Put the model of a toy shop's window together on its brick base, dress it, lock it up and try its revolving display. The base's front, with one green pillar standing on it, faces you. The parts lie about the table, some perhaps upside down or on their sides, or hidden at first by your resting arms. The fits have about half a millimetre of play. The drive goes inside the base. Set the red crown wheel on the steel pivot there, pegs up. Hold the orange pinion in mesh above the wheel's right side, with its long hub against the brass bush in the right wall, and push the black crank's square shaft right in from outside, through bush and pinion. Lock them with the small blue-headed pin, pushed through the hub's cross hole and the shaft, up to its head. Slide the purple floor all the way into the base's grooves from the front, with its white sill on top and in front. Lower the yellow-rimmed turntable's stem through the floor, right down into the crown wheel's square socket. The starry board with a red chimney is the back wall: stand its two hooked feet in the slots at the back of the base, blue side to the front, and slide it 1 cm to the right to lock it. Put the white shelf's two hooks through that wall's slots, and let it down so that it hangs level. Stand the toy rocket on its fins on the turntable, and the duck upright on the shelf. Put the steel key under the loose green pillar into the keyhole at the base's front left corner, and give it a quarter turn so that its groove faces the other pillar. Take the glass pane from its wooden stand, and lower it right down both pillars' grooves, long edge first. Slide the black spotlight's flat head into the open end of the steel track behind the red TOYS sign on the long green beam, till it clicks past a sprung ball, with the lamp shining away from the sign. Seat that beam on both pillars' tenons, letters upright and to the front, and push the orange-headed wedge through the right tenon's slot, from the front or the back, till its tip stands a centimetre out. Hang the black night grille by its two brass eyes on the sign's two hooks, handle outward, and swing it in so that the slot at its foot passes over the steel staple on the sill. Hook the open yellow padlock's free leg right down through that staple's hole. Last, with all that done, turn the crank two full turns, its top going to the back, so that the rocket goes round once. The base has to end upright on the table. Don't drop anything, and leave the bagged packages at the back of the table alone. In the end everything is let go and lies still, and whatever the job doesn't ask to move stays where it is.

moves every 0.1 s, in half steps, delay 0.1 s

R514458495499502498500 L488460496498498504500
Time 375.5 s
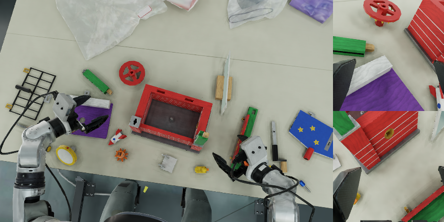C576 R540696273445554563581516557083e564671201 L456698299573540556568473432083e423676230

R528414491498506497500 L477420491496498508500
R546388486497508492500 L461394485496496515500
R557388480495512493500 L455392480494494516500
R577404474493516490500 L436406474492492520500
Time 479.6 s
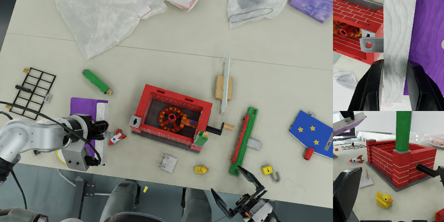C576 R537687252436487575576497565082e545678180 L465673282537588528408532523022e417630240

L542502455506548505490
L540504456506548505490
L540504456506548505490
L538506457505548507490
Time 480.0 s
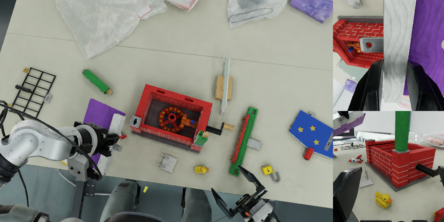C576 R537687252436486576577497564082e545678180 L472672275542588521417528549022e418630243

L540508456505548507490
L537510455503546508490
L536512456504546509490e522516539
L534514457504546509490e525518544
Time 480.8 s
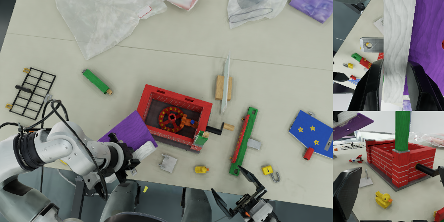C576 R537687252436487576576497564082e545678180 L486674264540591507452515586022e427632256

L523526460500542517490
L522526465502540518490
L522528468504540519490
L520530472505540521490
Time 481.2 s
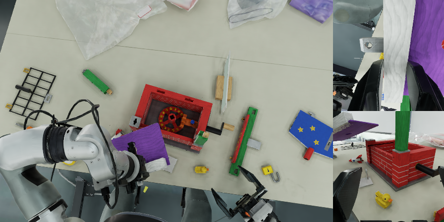C576 R537687252436487576576497564082e545678180 L491678257533595499475510596022e437632263

L517532476505538521490
L516532477506538523490
L514534481506538523490
L510534486506534523490
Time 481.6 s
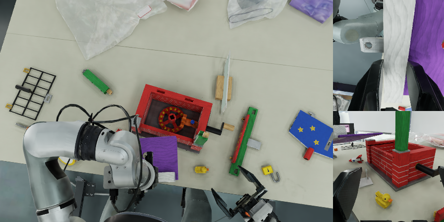C576 R537687252436487576576497564082e545678180 L496683251519598496502504600022e450632268

L504526492504522517490
L502522496506518515490
L499520496505518514490
L501522494503520515490
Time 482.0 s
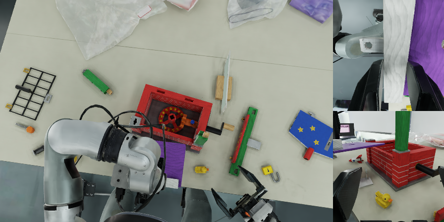C576 R537687252436487576576497564082e545678180 L498687249510600497516501599022e460633269

L499520496503516515490
L501518502503514512490e529500497
L502514506502512511490
L501514512501512509490
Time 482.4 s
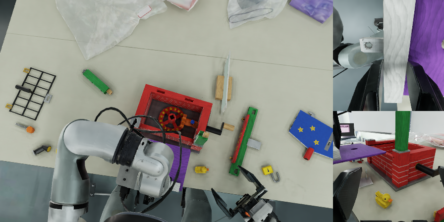C576 R537687252436487576576497564082e545678180 L499689250503600499525500597022e465634268

L499510506500508507490
L498506501
L499504498
L498504497
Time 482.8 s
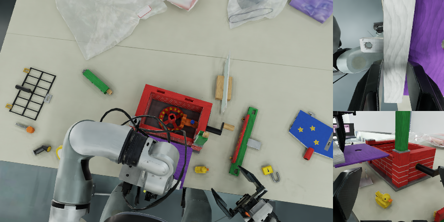C576 R537687252436487576576497564082e545678180 L499690251501600500527500596022e467634268

L498504497
L497504495
L498504497
L498502497
Le499492498
hold
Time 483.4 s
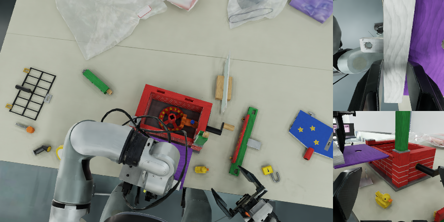C576 R537687252436487576576497564082e545678180 L499691250500600499528501596022e467634268

hold
hold
hold
hold
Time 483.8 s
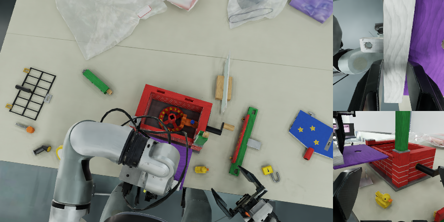C576 R537687252436487576576497564082e545678180 L499691250500600499528501596022e467634268

L502500506
L503502512498500501490
L503502512
L505500511
L503500508
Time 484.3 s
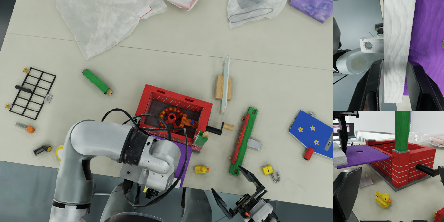C576 R537687252436487576576497564082e545678180 L499691252499600499528501596022e467635268

L502502503e499490498
L501504502e499484498
L502506503
L502506503
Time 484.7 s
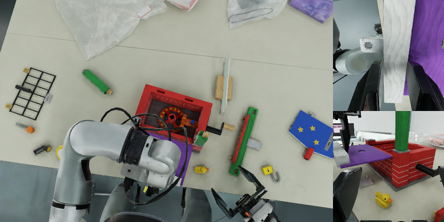C576 R537687252436487576576497564082e545678180 L500691253499600498528502596022e467634268

L503502505
L503500505
L505500507e498484497
L505500511e498482497
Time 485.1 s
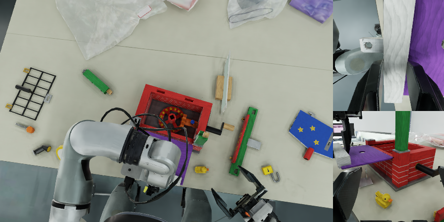C576 R537687252436487576576497564082e545678180 L500691253499600498528502596022e467634268

L504502517
L505502518
L505500521
L505502521e497492499
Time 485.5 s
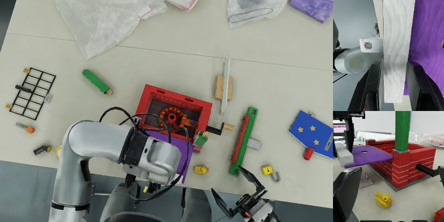C576 R537687252436487576576497564082e545678180 L501691255500600497528503596022e467632268

L503502522503500501490e496484498
L502502521
L502502521
L504500519
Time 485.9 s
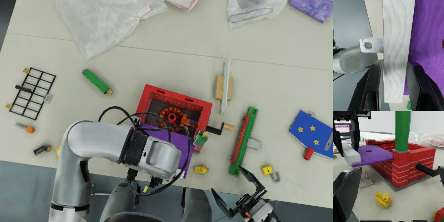C576 R537687252436487576576497564082e545678180 L502691257500600498529502596022e467631267

L504500519e499482496
L504500519e498474494
L504502519
L503502522
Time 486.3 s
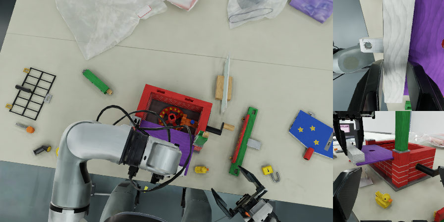C576 R537687252436487576576497564082e545678180 L502691260499600498529503596022e467629267

L503500522
L503502522e500480493
L504502524e503476491
L502502521
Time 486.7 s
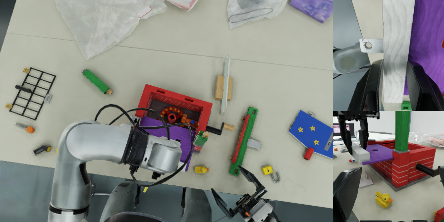C576 R537687252436487576576497564082e545678180 L503691262499600497529503596022e467627266

L504502524503498498490
L500500500500500500490
hold
hold
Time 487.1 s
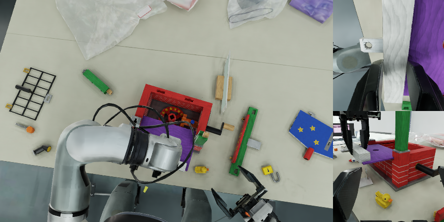C576 R537687252436487576576497564082e545678180 L503691263499600497529503596022e468625265

hold
hold
hold
hold
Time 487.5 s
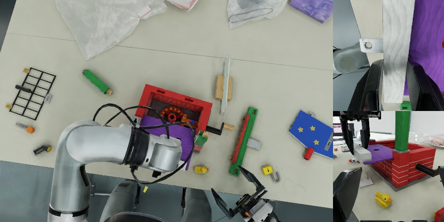C576 R537687252436487576576497564082e545678180 L503691262499600497529503596022e468625265

L501500502502500499490
L502502506503500498490
L503502512
L506502515
L505502518
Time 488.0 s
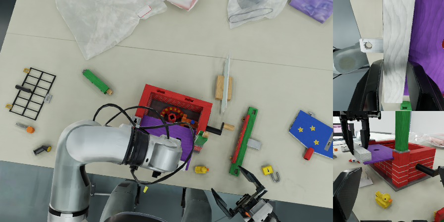C576 R537687252436487576576497564082e545678180 L503691262499600497529503596022e468625265

L507502524
L500500500500500500490
L500500500500500500490
hold
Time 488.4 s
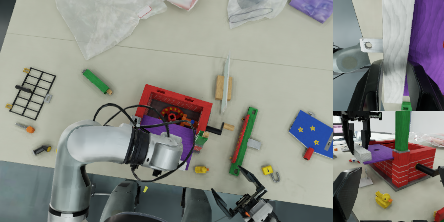C576 R537687252436487576576497564082e545678180 L503691263499600496530505595022e468625265

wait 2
L502502506503500498490
L503502512509500496490
L506502515509500496490
L505500518507500495490
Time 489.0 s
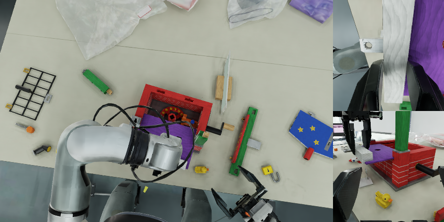C576 R537687252436487576576497564082e545678180 L503692263500600497530503595022e468625265

L507500517
L507500522e505488494
L508502526e509486492
L506502523
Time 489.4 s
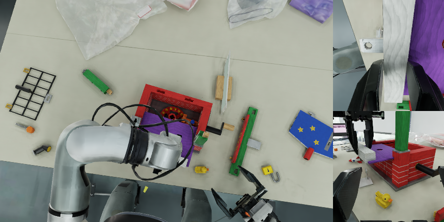C576 R537687252436487576576497564082e545678180 L504691265500600498530502595022e468624265

L506502523
L506500523
L506500523
L506500523e512486489
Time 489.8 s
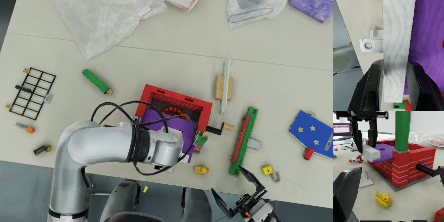C576 R537687252436487576576497564082e545678180 L505691267501600497529502596022e469623264

L505500525e514484488
L505502521
L507502524
L500500500500500500490
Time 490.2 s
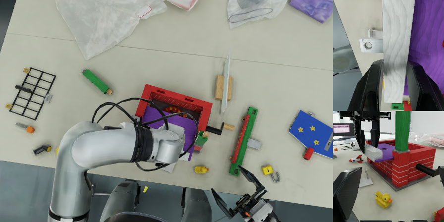C576 R537687252436487576576497564082e545678180 L505691269500600497529503596022e470621263

L500500500500500500490
hold
hold
hold
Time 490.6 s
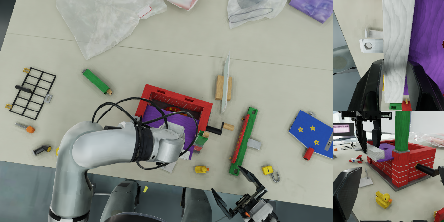C576 R537687252436487576576497564082e545678180 L505692269501600497529503596022e470621263

L503500508503500498490
L503500512505500497490
L505500518
L506500523
L505500525e510488490
L500500500500500500490
L500500500
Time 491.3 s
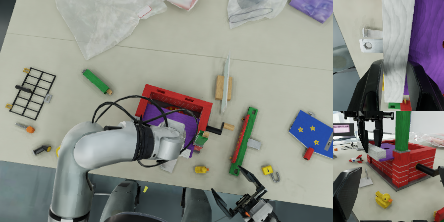C576 R537687252436487576576497564082e545678180 L506691271501600498530502595022e471621263

L498500494
hold
hold
L499500506502502499490
L500500510504502499490
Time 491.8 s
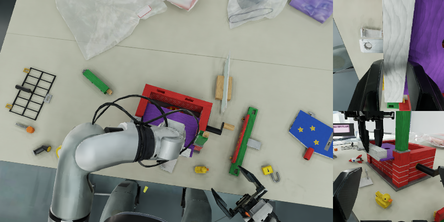C576 R537687252436487576576497564082e545678180 L506691271501600497529502596022e472620262

L501500516
L503500522
L504500524
L506500530506500498490e512492492
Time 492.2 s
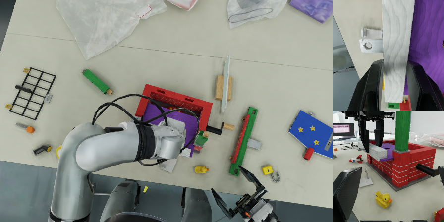C576 R537687252436487576576497564082e545678180 L506691271500600495530505595022e472619262

L500500500500500500490
L500500500
L497500492
L499500496
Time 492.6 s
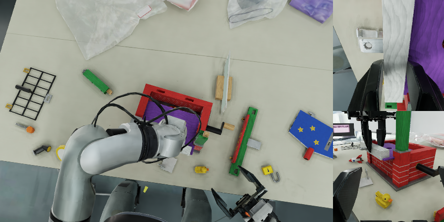C576 R537687252436487576576497564082e545678180 L506691272501600497530503595022e473619261

L499500496
L500500500500500500490
L501500504502500499490
L502500511
L504500517
L502500518
L500500500500500500490
L500500500500500500490
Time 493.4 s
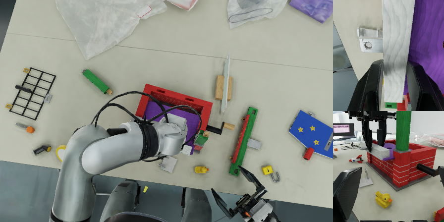C576 R537687252436487576576497564082e545678180 L507691272500600495529505596022e474619261

hold
hold
hold
L501500509506500498490
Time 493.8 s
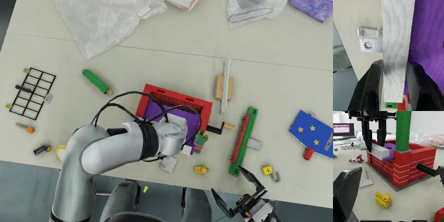C576 R537687252436487576576497564082e545678180 L507691272500600495529505595022e474619261

L502500513511500498490
L504500519511500498490
L503498522508500497490
L503498522506500498490
L504498524506500498490e510496493
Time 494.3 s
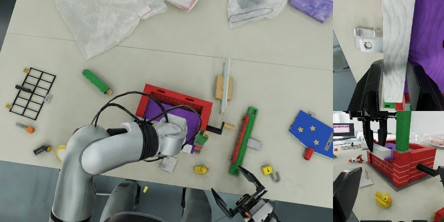C576 R537687252436487576576497564082e545678180 L507691273501600497529503596022e474619261

L506498527507500500490e514496493
L500500500500500500490
L500500500
L498500494
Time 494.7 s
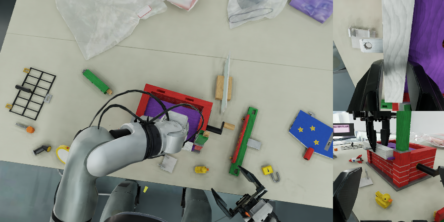C576 R537687252436487576576497564082e545678180 L507692275501600497529502596022e475618260

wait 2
L500500507503500501490
L501500512504500499490
L502500518
L504500524506500501490
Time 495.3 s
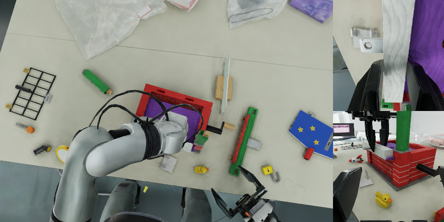C576 R537687252436487576576497564082e545678180 L507691274501600497529503596022e475618260

L503500522507500500490
L500500500500500500490
L500500500
hold
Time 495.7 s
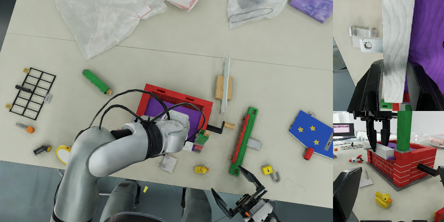C576 R537687252436487576576497564082e545678180 L508692275500600496529504596022e476619260

hold
hold
L501500502500500500514
L501500502500500500509
L499500503500500500507
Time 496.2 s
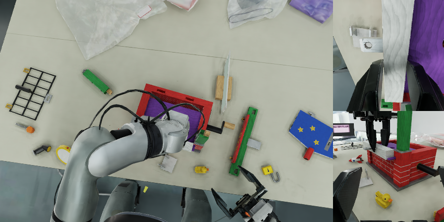C576 R537687252436487576576497564082e545678180 L508691274501600496529504596027e476619260

L498500504
L498502504
L498502504
L498502508
L501502512
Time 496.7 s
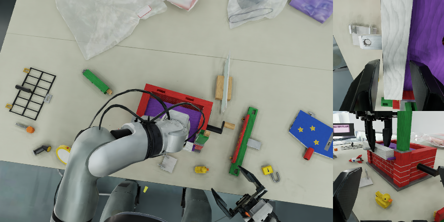C576 R537687252436487576576497564082e545678180 L508691275501600495529504596031e476619260

L502500518
L505500518
L504500519
L504500519e514500493
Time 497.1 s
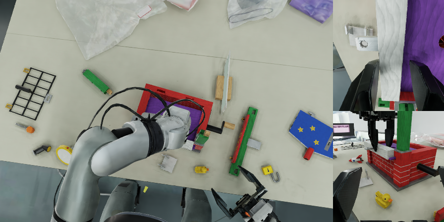C576 R537687252436487576576497564082e545678180 L509691277500600495529505596031e477620260

L504500519e516500491
L504500519
L503498515
L501498509
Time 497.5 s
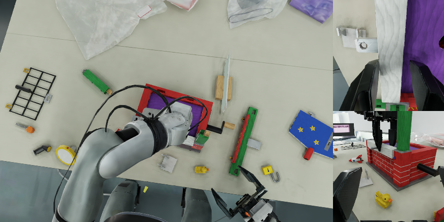C576 R537687252436487576576497564082e545678180 L509692279500600495529505595031e478620259

L501498504
L501500504
L501500504
L501500504
hold
L501498504
hold
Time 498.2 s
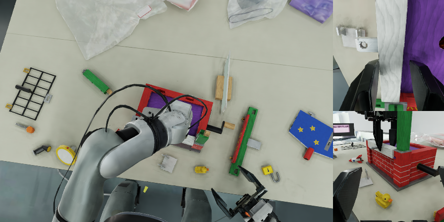C576 R537687252436487576576497564082e545678180 L509692280500600494529505596031e478620259

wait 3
L499492498
L497486492
L499472491
L499460491
L499460488493498500500
L498462487490498500500
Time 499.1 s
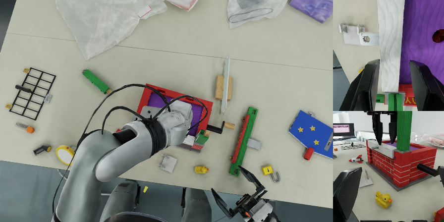C576 R537687252436487576576497564082e545678180 L509687280501600497529502596031e478617258

L499476477482494498500
L498484472479490495500
L500490468477488494500
L500494464474488494500
